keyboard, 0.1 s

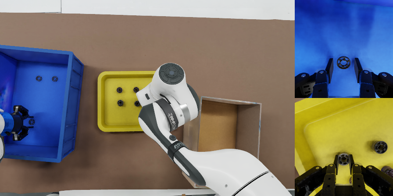R 66 838 45, -5 98 -18, -95 1 31, 25. L -473 843 -40, 0 100 -1, -3 1 100, 40. Camera 862, 4 100 8, 100 -4 0

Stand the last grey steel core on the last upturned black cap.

R> x20 L> d1 f1 w1 x4
